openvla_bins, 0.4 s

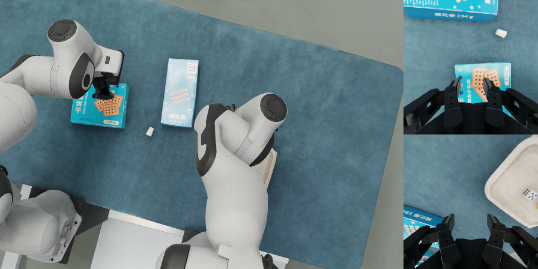R 80 -4 1299, -25 18 95, 33 94 -9, 57. L -272 -141 1312, 15 30 94, -14 95 -28, 40. Camera 1400, -1 -8 -100

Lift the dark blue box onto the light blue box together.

109 89 134 129 130 163 170 167 125 132 146 139 124 159
